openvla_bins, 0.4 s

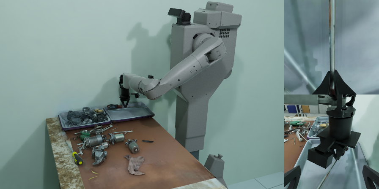R 1 -21 2119, -91 32 -26, -36 -32 87, 89. L -125 86 2130, -1 94 35, -11 34 -93, 6. Camera 868, 0 -94 -34

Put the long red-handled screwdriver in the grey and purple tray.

128 128 128 128 128 128 252 130 141 132 127 128 128 0
